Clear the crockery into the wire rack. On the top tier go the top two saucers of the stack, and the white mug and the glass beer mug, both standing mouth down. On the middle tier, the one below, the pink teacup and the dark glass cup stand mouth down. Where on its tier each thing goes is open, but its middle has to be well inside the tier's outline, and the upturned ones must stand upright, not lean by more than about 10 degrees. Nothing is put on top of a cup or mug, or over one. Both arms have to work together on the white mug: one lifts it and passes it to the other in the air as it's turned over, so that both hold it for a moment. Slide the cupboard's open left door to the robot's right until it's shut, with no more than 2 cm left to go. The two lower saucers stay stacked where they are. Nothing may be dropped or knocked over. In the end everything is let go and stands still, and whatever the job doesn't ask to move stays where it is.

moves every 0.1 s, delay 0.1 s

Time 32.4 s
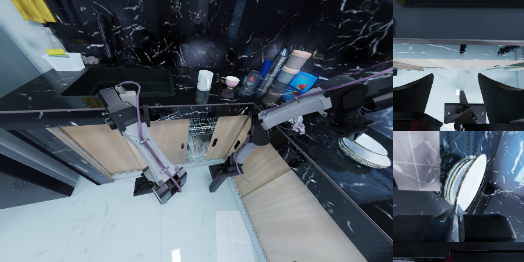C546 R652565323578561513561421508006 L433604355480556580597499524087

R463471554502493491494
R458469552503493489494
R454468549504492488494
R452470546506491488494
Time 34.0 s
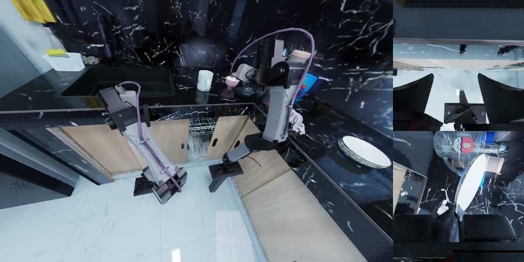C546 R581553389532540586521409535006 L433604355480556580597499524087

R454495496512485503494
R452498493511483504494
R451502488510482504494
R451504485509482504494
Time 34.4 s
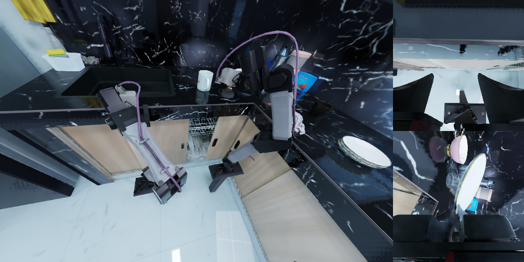C546 R558556387500536593511407535006 L433604355480556580597499524087

R451507479509482505494
R451509476508481505494
R454511471507481506494
R457511468506482506494
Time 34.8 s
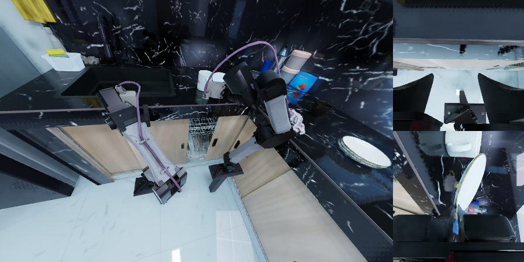C546 R536563377469533589498406535006 L433604355480556580597499524087

R460514463505482506494
R462518460504482505494
R466523456503482504494
R469527453501483504494
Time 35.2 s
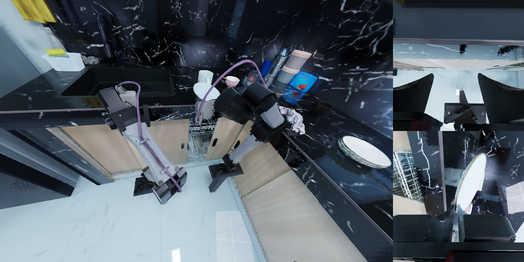C546 R520573361445534576485406531006 L433604355480556580597499524087

R475533451499485502494
R479539451497486500494
R486550456494490495494
R493559462492494491494
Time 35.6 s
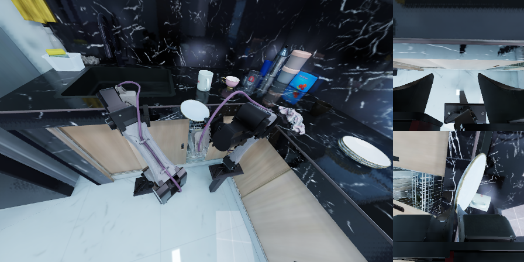C546 R513588344432541562472409529006 L433604355480556580597499524087

R504566476491501487494
R512570488491506483494
R520566509493512482494
R524560524496516481494
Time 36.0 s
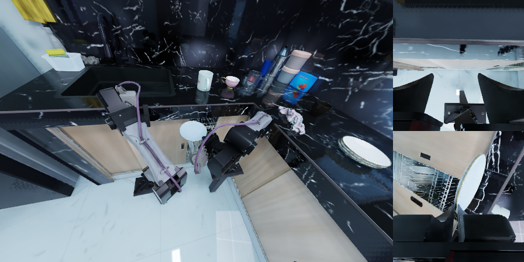C546 R517611338445559559453419536006 L433604355480556580597499524087

R526544545502520482494
R527531559506521484494
R520516565510518487494
R514508565512514488494
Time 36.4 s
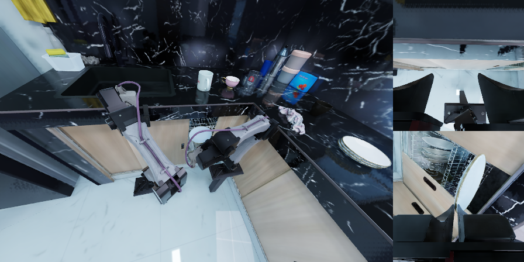C546 R525626352472566569450428548006 L433604355480556580597499525087

R504501559513509492494
R499496556515506494494
R496494547514505499494
R497493540513506502494
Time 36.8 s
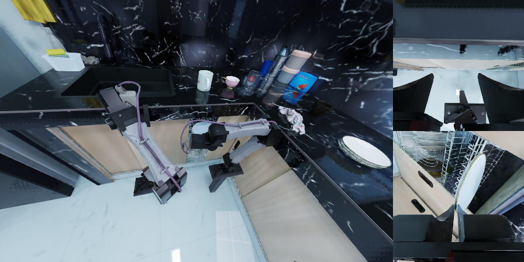C546 R525632371485563576459426553006 L433604355480556580597499525087

R500491526510503500494
R504489517509502498494
R504488511508501498494
R503488510507501499494
